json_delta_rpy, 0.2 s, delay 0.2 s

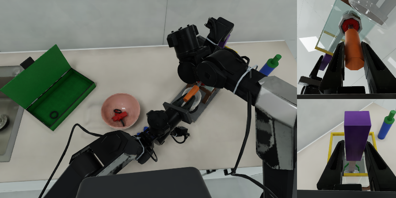R 479 -249 293, 66 -68 -33, -72 -70 -1, 22. L 401 -173 136, 69 -72 0, 62 60 -50, 22. Camera 98 -2 722, 47 -4 -88, -9 -100 0

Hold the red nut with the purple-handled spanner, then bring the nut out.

{"right": {"position": {"x": -2.3, "y": 2.2, "z": -0.2}, "grip": 0.00}, "left": {"position": {"x": 0.4, "y": -0.2, "z": 1.2}, "rotation": {"roll": -1.6, "pitch": 1.5, "yaw": 0.0}, "grip": 0.00}}
